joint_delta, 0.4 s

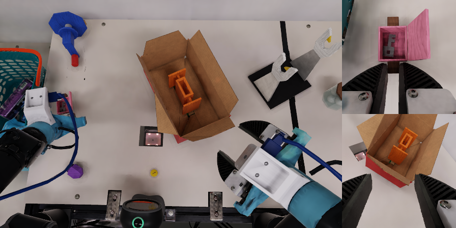R joints 38 39 -46 -3 54 -20, 184 -151 238, 60 43 -67, 76 -57 32, 56. L joints -13 75 -30 26 25 -43, 281 281 43, 48 10 -87, 18 -98 -1, 14. Camera 110 -32 700, 27 1 -96, 1 -100 -1

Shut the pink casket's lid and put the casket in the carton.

R382636415703459323481 L443456402413597662486
